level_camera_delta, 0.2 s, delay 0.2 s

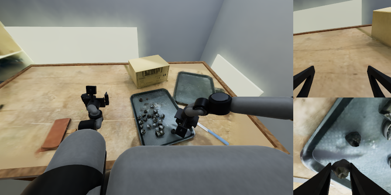R 193 494 262, -1 100 1, -84 -1 54, 30. L -296 419 437, -15 12 98, 98 15 13, 89. Base. Camera 550, 0 72 69, 100 0 0

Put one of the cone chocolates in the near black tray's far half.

R501500498499500499479 L500500500
